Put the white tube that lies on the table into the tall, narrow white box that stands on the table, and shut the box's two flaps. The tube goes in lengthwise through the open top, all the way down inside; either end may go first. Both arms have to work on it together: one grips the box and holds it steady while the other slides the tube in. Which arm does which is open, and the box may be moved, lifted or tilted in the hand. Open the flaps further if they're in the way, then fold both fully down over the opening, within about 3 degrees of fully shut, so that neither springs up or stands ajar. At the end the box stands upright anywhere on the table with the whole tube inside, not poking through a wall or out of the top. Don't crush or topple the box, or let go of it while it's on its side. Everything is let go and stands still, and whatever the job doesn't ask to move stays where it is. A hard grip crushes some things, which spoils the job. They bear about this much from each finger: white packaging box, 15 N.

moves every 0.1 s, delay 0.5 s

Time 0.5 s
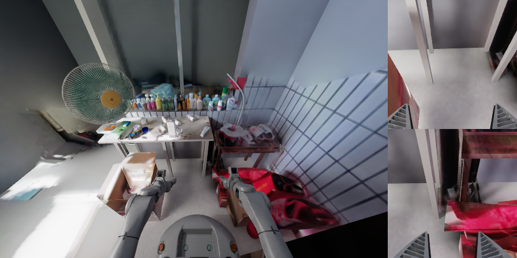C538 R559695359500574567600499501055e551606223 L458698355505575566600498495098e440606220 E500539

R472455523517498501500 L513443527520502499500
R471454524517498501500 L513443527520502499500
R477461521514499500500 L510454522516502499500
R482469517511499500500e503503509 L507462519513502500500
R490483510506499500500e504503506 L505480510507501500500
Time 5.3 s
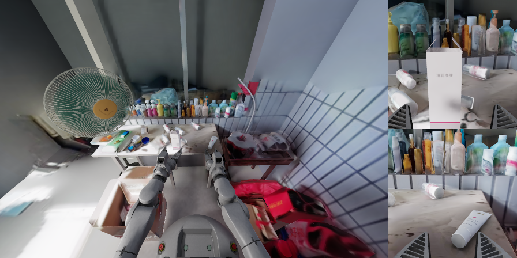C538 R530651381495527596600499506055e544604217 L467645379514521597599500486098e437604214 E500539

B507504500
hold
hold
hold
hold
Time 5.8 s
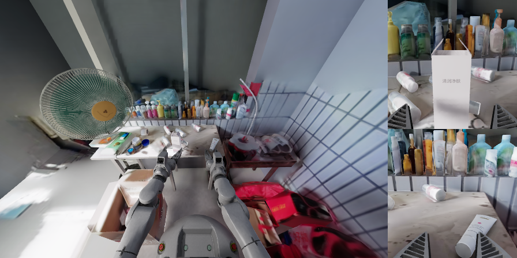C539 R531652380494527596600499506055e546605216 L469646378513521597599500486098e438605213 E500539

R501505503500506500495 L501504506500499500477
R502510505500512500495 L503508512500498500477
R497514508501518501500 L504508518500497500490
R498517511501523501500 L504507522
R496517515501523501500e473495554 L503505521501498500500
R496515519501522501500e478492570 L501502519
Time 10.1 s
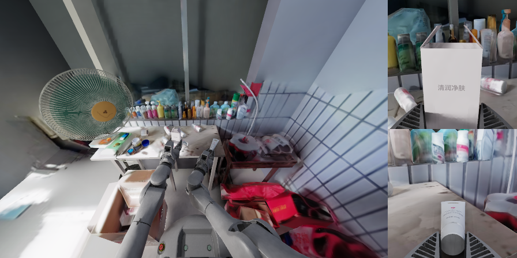C538 R535663395538527589592500461028e534599252 L471640398509519598599510489065e441607231 E500539

R501458491490471495490 L501501507502502512500
R499462493491472495490 L502500507502502511500
R497464494492473495490 L501501507502503511500
R498461497493473495490 L501501507502503512500
R498460498492473495490 L502501507503503512500
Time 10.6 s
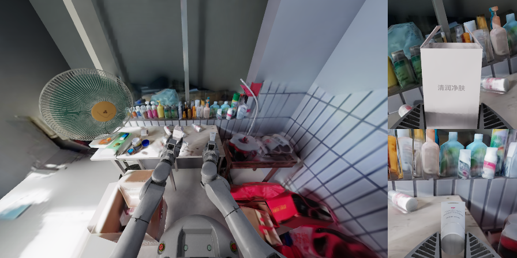C538 R535642395509536593599493493028e551606238 L471637400509517598594530486065e437607234 E500539

R500459499493473494490 L501501507503502512500
R501458501493473494490 L501501507502502512500
R504461501493473494490 L501501508502503511500
R508459503493474494490 L499503508502502512500
R507459504494474494490 L500502507503502512500
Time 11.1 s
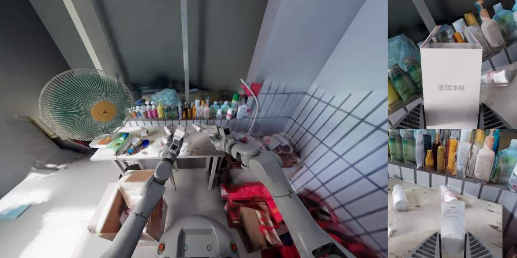C538 R534627392472550582592490538028e577606247 L472638403510516598586548483065e434606238 E500539

R508455507495475495490 L501502507502502512500
R507453508495475495490 L501502507502503512500
R497468515497482496490 L499502508502502512500
R484481520500489498490 L499502508502502512500
R477497511500494500490e490487519 L499502506502501509500
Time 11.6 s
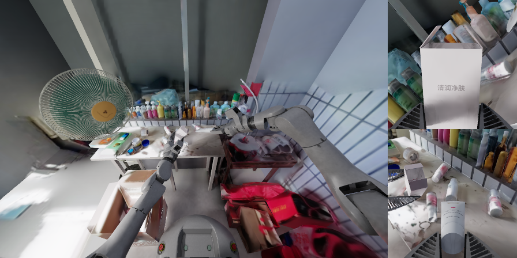C538 R531610389442565549561495579028e604586277 L473638406512514598574565482065e430605244 E500539

R481502507e496493508 L497502505501501508500
R492501505 L498503503500500505500
R496500501 L497502502
R497500499 L498502501
R498501498 L498502501
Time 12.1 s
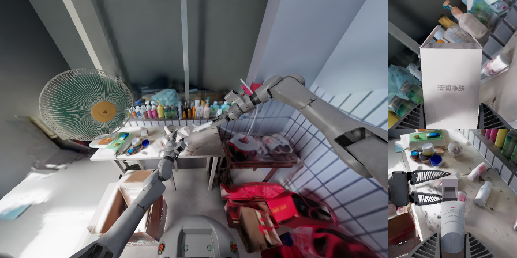C538 R527600392434572522532500595028e607565297 L474639409514512598558579482065e427604248 E500539

R498502498 L498502501
R498502498 L498501501
hold
hold
hold
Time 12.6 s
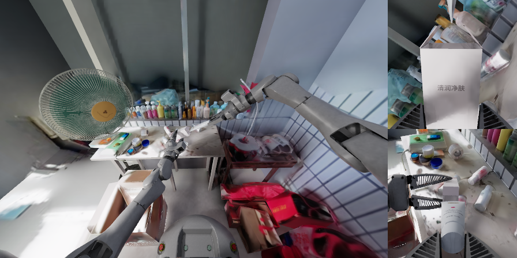C538 R524600394434572522531499595028e606563300 L474639409514512598554582482065e426603250 E500539

hold
R497503502
R493505503500500501490
R491507504503497500490
R490509504505494499490
R494507503513490496490
R498502501520486494490e516499487
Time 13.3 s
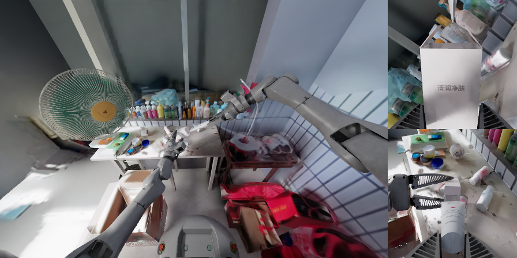C538 R524601393434572522531500595028e606563299 L473639410513512598554583482065e426603250 E500539

R501503499522484493490e519498485
R505499501522484492490
R503500500522484492490
R501502499522484493490
R500504499521484493490
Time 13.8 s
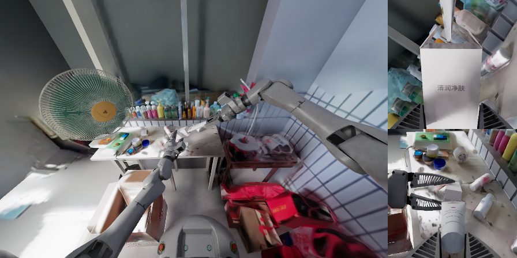C538 R519603395433570524519485597028e606565298 L473639410513512598554583482065e426603250 E500539

R500504499521484492490
R498504500518487493490
R497506501515489495490
R495507502510493497490
R495508502505496498490
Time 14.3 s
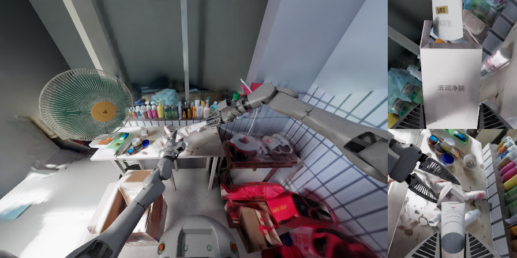C538 R519602395433567533485444581028e613565291 L473639410513512598554583482065e426603250 E500539

R495507502503497498490
R495505502503498499490
R497502503
R500503501
R500502501
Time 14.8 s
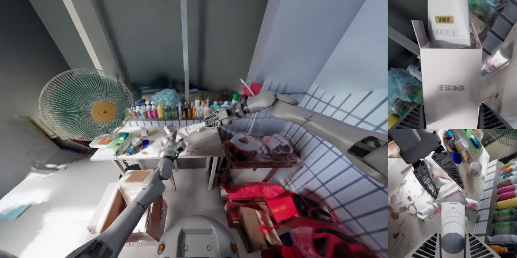C538 R517603395432563537468429563028e615566289 L473639410513512598554583482065e426603250 E500539

R501502501
R501502501
R501502501
R501502501
hold
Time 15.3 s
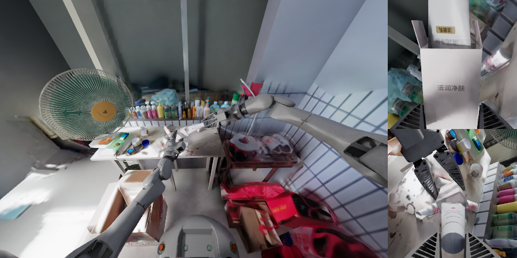C538 R516605396432563538466427559028e614567290 L473639410513512598554583482065e426603250 E500539

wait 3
R498502501504496498490
R495503502509493497490
R491503503515489496490
R489506504518486495490
R484510503518486494490
R481510504518487494490
R476513506510492497490
R473516508503496499490
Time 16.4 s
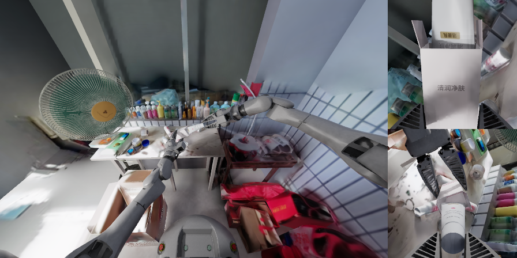C538 R515606397432562539459423550028e613567290 L473639410513512598554583482065e426603250 E500539

R471516509
R471516509
R474515510
R477513510
R482509509
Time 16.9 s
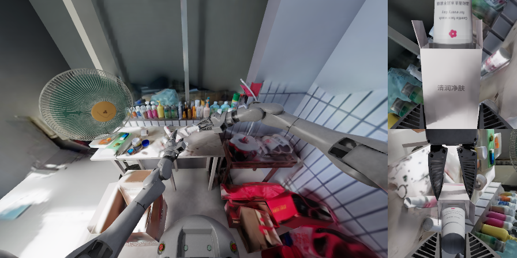C538 R505614399429557541446418519028e607571293 L474639410513512598554583482065e426603250 E500539

R486507508
R491504507
R493503506
R497500505
R499498504
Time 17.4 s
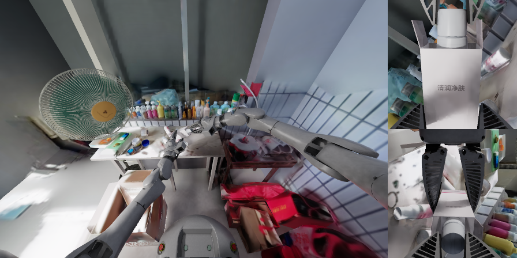C538 R493621402428557540445418518028e598574297 L474639410513512598554583482065e426603250 E500539

R501498504
R501498504
R501498504
R501498503
R501499502
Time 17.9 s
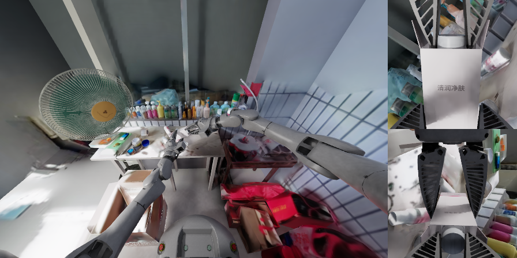C538 R489624403428557540445418518028e594575299 L474639410513512598554583482065e426603250 E500539

hold
hold
hold
hold
hold
R500500501500500500514
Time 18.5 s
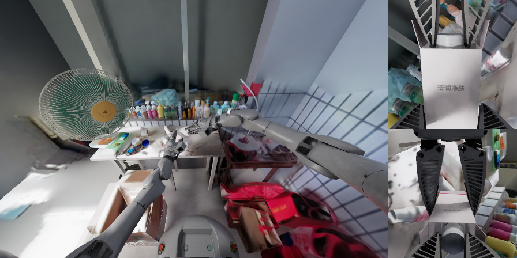C538 R490624404428557541445418518027e594575299 L474639410513512598554583482065e426603250 E500539

R500500501500500500510
R500500500500500500508
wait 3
R506496497
R512491494499499501500
R517489493499498501500
